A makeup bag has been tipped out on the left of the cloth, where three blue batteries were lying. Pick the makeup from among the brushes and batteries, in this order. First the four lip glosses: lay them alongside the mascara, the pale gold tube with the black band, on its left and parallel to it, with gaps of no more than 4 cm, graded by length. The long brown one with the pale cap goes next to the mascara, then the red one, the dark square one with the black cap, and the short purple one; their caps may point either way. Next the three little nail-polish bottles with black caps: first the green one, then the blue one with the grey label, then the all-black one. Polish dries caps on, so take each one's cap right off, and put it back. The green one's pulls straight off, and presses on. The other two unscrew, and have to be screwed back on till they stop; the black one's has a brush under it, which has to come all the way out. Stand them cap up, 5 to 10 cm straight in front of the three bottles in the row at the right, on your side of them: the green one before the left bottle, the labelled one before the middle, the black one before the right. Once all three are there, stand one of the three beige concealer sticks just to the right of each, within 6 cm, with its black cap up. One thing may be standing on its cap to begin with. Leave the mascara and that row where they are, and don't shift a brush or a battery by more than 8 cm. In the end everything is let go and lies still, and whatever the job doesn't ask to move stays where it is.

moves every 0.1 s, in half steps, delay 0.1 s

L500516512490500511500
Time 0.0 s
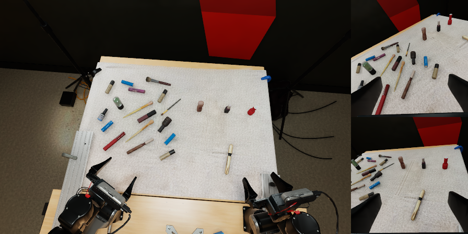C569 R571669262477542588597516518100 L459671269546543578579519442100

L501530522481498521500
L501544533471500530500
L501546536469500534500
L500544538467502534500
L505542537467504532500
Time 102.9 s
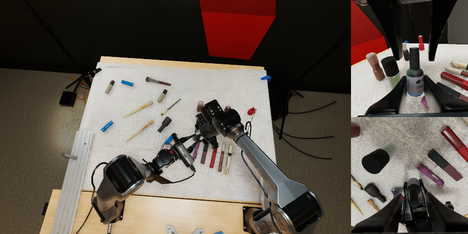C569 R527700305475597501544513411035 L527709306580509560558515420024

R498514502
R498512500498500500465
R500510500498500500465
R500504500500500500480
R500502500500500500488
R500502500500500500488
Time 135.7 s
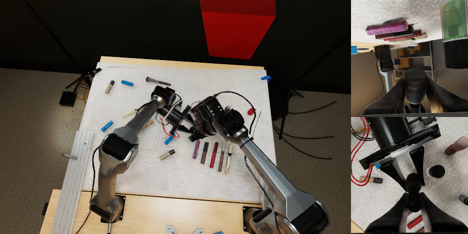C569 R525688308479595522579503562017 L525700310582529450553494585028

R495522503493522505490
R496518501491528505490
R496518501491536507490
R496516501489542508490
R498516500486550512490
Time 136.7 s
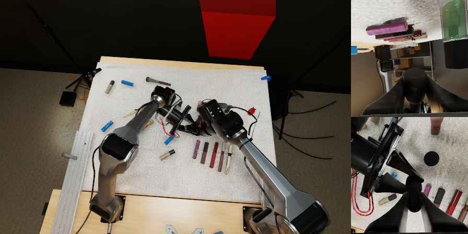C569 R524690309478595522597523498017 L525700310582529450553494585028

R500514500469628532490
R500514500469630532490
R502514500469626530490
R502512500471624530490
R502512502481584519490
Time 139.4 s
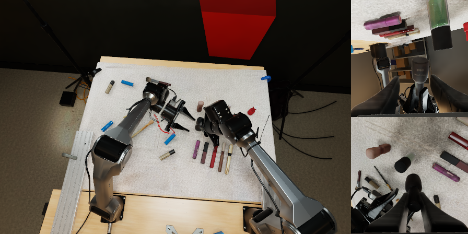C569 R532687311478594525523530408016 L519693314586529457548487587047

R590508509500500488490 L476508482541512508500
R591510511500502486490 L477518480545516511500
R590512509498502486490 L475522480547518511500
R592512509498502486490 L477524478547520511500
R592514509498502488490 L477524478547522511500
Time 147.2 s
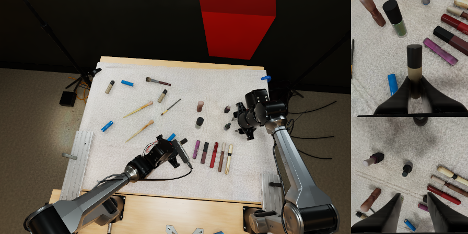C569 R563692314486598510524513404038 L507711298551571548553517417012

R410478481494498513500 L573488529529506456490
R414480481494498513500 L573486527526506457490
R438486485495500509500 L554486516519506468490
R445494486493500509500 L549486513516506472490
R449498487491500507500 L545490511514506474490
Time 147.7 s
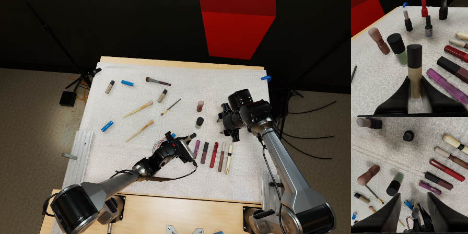C569 R547688311479597508525514404038 L519710305566548558557518420012

R451498489491500507500 L543494508514506476490
R455500489491500505500 L540490506511506477490
R471504494493500505500 L530488502508506485490
R475506494493500503500 L528488502506506485490
R477508495492500503500 L528488502506506487490
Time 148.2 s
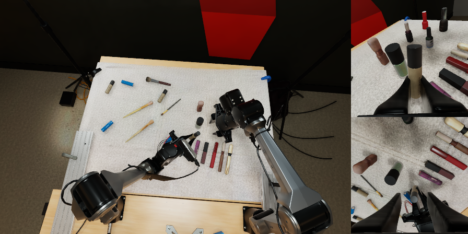C569 R540687309476597506525512404038 L524711308571536561559518421012

R475508494492502503500 L528488502506506485490
R475508492492500503500 L528488502508506485490
R475508492492500503500 L528488502508506485490
R475508492492500503500 L530488500508506487490
R479508495493500503500 L526488500506506489490
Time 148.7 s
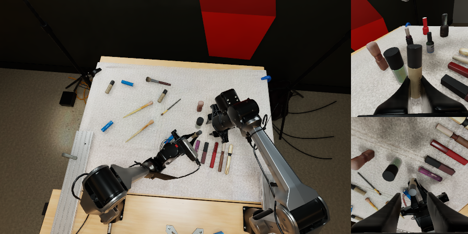C569 R536688309475597504525510404038 L527711309573529562559518421012

R486508496 L521488497503506490490
R490506497 L515488496501506492490
R492506497 L513490494501506494490
R492506497 L513490494501506496490
R492506497 L513490496501504496490
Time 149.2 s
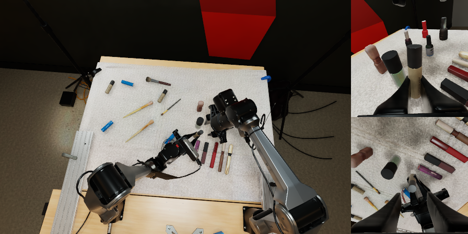C569 R535688308475597503525509404038 L528711310574526561559517421012

R494506499 L511492496
R496504499 L507494495
L503498496
hold
hold
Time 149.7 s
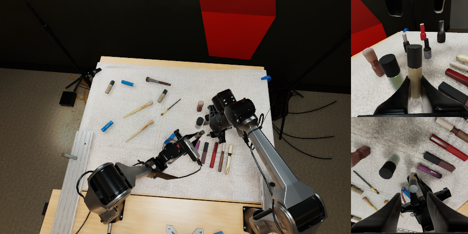C569 R534689308474597501525508404038 L529710309576525560558517420012

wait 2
R494518499
R486538500
R480558499
R480570501
R483562504
R489548504
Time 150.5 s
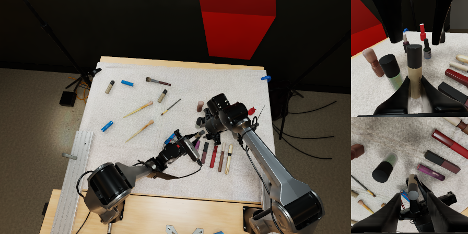C569 R531697308474597500525507404038 L530710309576525560558517420012

R493528503
R498514502
R500508500
R502506500
R502508500
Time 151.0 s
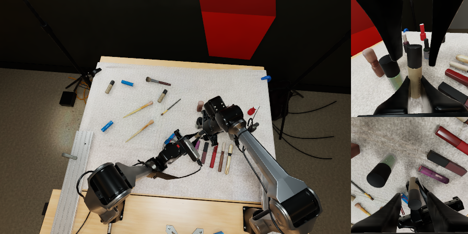C569 R530701308473596501525508404038 L530710309576525560558517420012

R502506500
R502504500500500500462
R502502500498500500462
R502500500498500500477
R502500500500500500484
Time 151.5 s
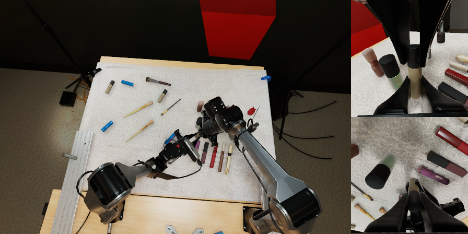C569 R530701308473596501525508404017 L530710309576525560558516420012

R500500500500500500484
R500500500500500500484
L500500500500500500526
L500500500500500500526
L500500500500500500519
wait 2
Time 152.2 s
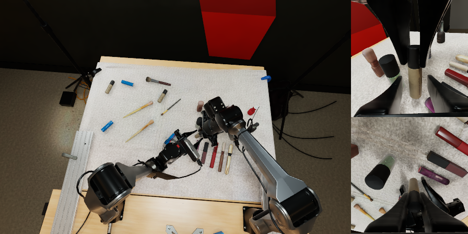C569 R530702308474596501525508404017 L530710309576525560558516420036

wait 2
R520492503502500498490 L482490487
R540488506507500497490 L464482472
R563480509509500495490 L460468470502500498500
R579474512513500494490 L465458477505500495500
R587470515515502492490 L467462507498494502500
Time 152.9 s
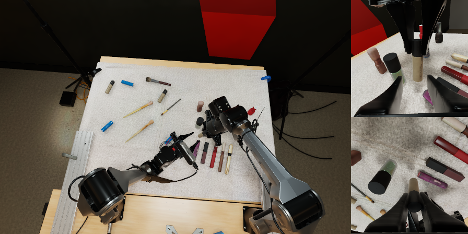C569 R535701309474597502525509404017 L525707305576524560558516420036

R589470513516502490490 L465472531491488509500
R589472513516502490490 L458490554481482517500
R589472513516500490490 L454502566474478523500
R589472513516500488490 L451506572470476526500
R587472511514502488490 L449508573468476528500
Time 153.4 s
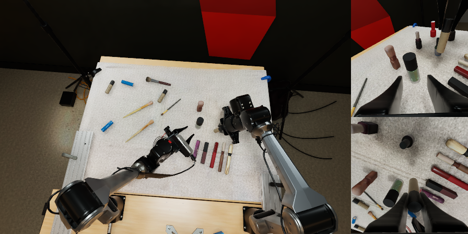C569 R552696312478597512524517404017 L518703312568535564564515425036

R587472511514502486490 L447510571466476527500
R587472511514502486490 L445510569464476527500
R589472511512502484490 L446510567462476527500
R590472509512502484490 L448510565462478527500
R590474509511502483490 L446516563460478526500
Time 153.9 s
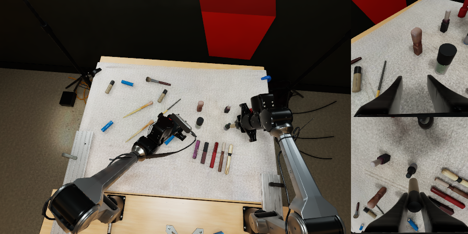C569 R568691315485597520523523406017 L509704327550561562573510432036

R589472511511502483490 L447520561459478528500
R591474513509502483490 L445522559458480526500
R591474515509502483490 L445520557458480526500
R591478515507502483490 L445518557458480526500
R591486513503502482490 L443516556456480526500
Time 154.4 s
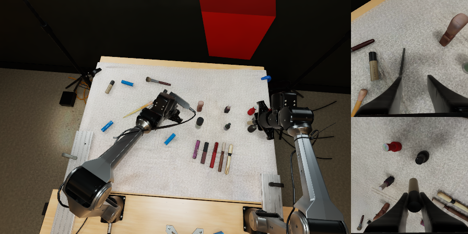C569 R585688317494597525524526406017 L501707340530583548579506440036

R589502513498502484490 L441516556456480524500
R587516513494500483490 L439516556456480524500
R574538509488500488490 L439518556456480522500
R559552509483498491490 L439518556459480520500
R538566505478498497490 L445522545465482517500
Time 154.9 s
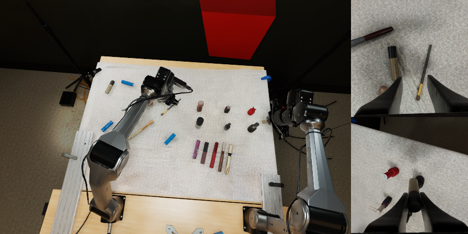C569 R601692319501598522524521405017 L492710354513596524586501449036

R522570503478498499490 L453524532472486514500
R512550500484500498490 L465518515480490509500
R510540499488500498490 L477526503487496508500
R508534499490500499490 L486530498489498506500
R508534501490500499490 L488532498491498507500
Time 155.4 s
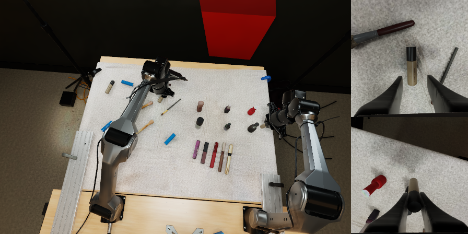C569 R603704319500600509525509404017 L486716360506599510589500455036

R508532501490500499490 L490530499493498505500
R508522501494500499490 L488520496495498505500
R508514503496498497490 L490514499495498503500
R508510503496498497490 L490514499
R508512503 L490516501495500503500
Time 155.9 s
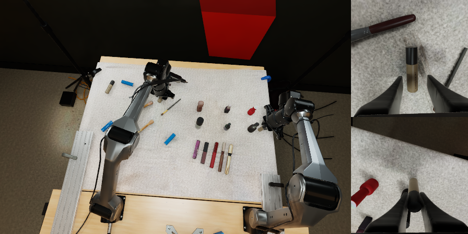C569 R603710319499600503525503403017 L486721359504600506589499455036

R508512503496500497490 L490516501495500505500
R508512503 L490516501
R508510503496500497490 L490512499
R507504505 L490504499
R507500505 L490500499
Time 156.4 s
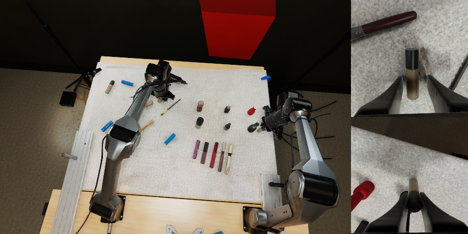C569 R603713318498600500525500403017 L486725360503600504589499455036

R508498503 L490500499
R506498501 L490500499
R508498503 L490500499
R508498501 L490500499
R506498501 L492500499
R504500499 L494500497
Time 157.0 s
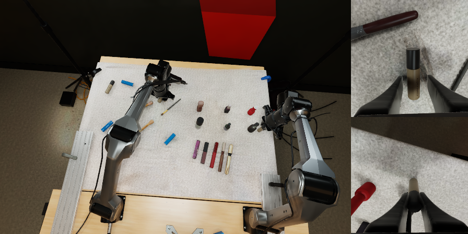C569 R604713319499600500525500403017 L486725360502600505589500455036

hold
hold
hold
hold
R500500500500500500523 L500500500500500500464
R500500500500500500523 L500500500500500500464
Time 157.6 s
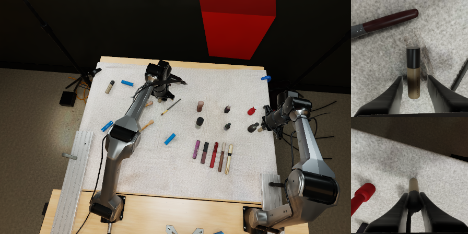C569 R604713319499600500525500403019 L485725359502600504589500455029

R500500500500500500518 L500500500500500500478
L500500500500500500489
L500500500500500500489
L500500500500500500489
hold
R500474500508500499500 L500476500502500498490
R500450500515500496500 L500452500507500497490
R500432500519500497500 L507436495513502494490
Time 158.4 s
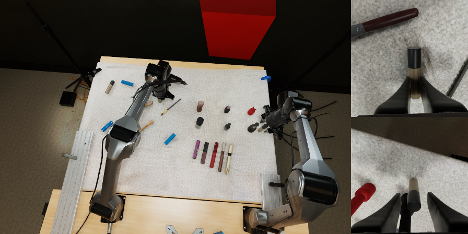C569 R604712319500600501525501403039 L485724359502600504589500455012

R498426502521500495500 L513428492519502493490
R477442495516500498500 L529440480530508488490
R455454489510500503500 L543454468539512485490
R434466484505500507500 L558468460543518482490
R415472484503500508500 L567474459546520478490
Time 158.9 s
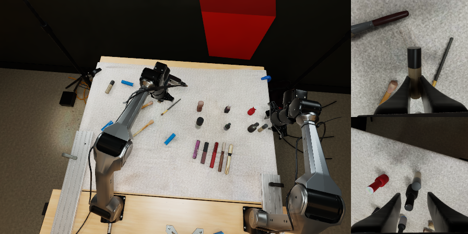C569 R602700319502599512525511404039 L487714353507598517588502453012

R408476482503500510500 L564476463548520477490
R408478480502500512500 L562476465548518477490
R408478480502498514500 L562474465548518475490
R408478480502498514500 L564474463546518474490
R408478480502498514500 L564474461546520474490
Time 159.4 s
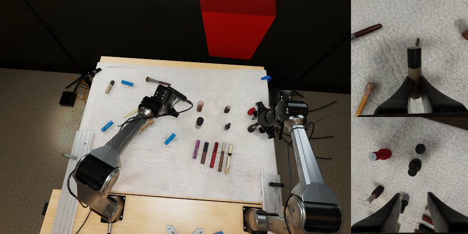C569 R586695317498599513526513404039 L496712343523588542583506444012

R408480479500498514500 L564474461544520472490
R408480479498498514500 L563474459544520472490
R408482477498498514500 L565474457545520470490
R408478479498498514500 L565474453543522470490
R408474482500498514500 L565472453543522470490
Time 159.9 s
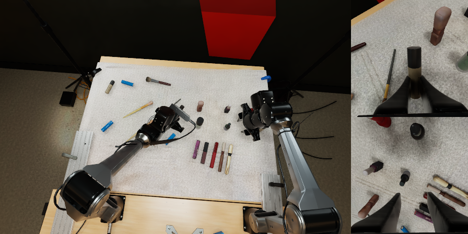C569 R569693313491599511527513405039 L506711332541569560576510436012

R408474482500498514500 L566472449541522468490
R408474482498498514500 L568470447541524468490
R408474482498498514500 L569470443539524465490
R412476481496498514500 L567476443537524467490
R436486485497498510500 L548482459526518475490
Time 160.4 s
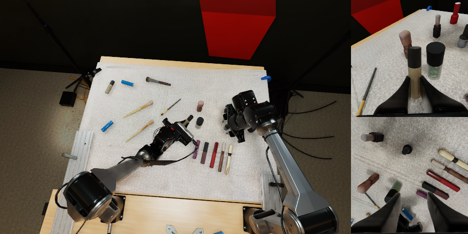C569 R552688311485598511528514405039 L517709322561542568569514429012

R443492486495498509500 L544484462523518479490
R445496488495498507500 L542484464521516479490
R447496488493500509500 L542488460519518481490
R453496489495500507500 L537488465517516482490
R461498490495500507500 L531490470514514486490
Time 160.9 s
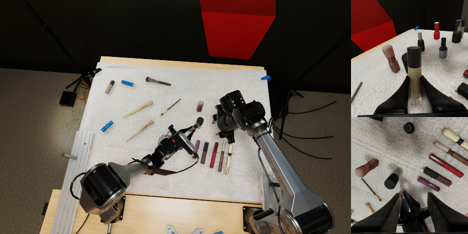C569 R542686309482598509529514405039 L524708315571524567565516425012

R467502491495500505500 L528492472512512488490
R469502491495500505500 L524494473510512489490
R471502492493500505500 L524494475510510489490
R471502492495500505500 L522494477510510489490
R473502492495500505500 L522494475510510489490
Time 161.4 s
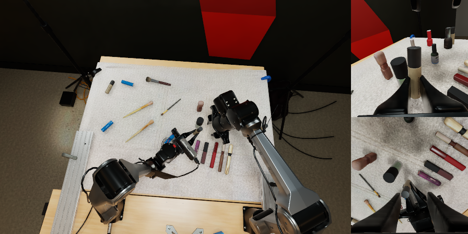C569 R538686308481598507528513405039 L527708312575516565563516424012

R475502490495500505500 L519494479507510491490
R479500493495500505500 L515494482505508493490
R483500493 L512494488503506496490
R487500494 L510496489503506496490
R489500494 L510496489503506496490
